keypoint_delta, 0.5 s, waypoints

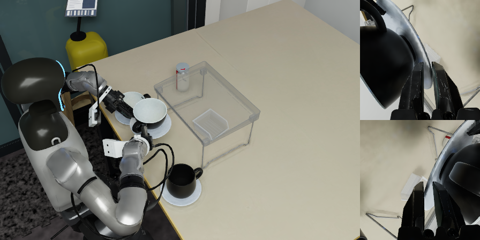R -98 876 741, 10 58 81, -11 -80 59, 10. L -145 874 828, 75 59 -29, -48 79 38, 9. Camera 1020, 0 73 68, 100 -1 0

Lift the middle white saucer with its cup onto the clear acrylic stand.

R546447522495492506497508494 L545449523505490493497503500
